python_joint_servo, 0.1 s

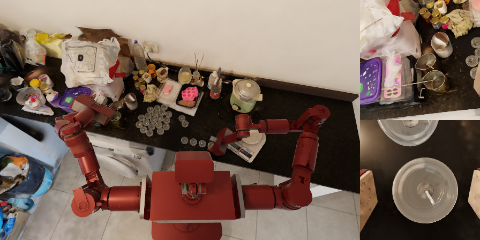R joints 1 64 -4 -115 78 64 27, 323 -144 34, 19 38 -91, 90 -43 0, 58. L joints -23 69 -55 -116 -79 139 -45, 387 377 400, 78 1 -63, -33 -85 -41, 74. Camera -110 32 1137, 48 1 -88, -1 -100 -1
right.servo_j([0.019, 1.117, -0.066, -2.001, 1.366, 1.117, 0.475])
right.gripper.move(0.058)
left.servo_j([-0.394, 1.200, -0.966, -2.029, -1.383, 2.433, -0.785])
left.gripper.move(0.074)

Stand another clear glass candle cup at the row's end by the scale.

right.servo_j([0.094, 1.144, -0.073, -1.963, 1.437, 1.113, 0.477])
